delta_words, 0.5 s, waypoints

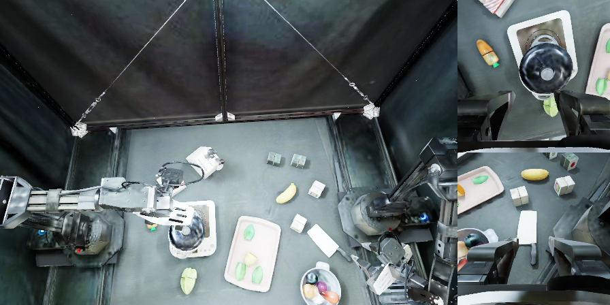R 365 885 82, -47 71 52, 75 2 66, 41. L -179 803 154, 2 100 0, 98 -2 -20, 49. Camera 1009, -2 91 42, 100 2 0

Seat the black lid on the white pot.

R right 0 tipaway 0 open 1 L right 19 down 43 near 14 ccw 35 tipleft 1 open 1
